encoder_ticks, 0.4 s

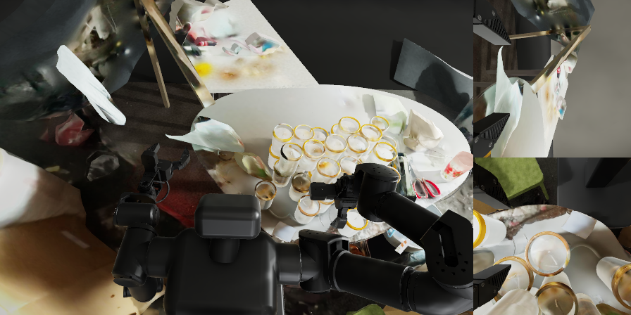R joints -31 -144 35 -150 -47 17 54, 228 -368 130, 0 0 -100, 100 2 0, 93. L joints 6 7 14 -157 13 71 -10, 479 235 159, 96 -14 -26, -14 -99 1, 108. Camera -168 -27 1103, 53 1 -85, 3 -100 1
1692,413,2441,336,1513,2239,2662,93,2119,2133,2206,260,2198,2851,1939,108

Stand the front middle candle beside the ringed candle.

1718,441,2416,340,1632,2107,2689,93,2119,2133,2206,260,2198,2851,1939,108
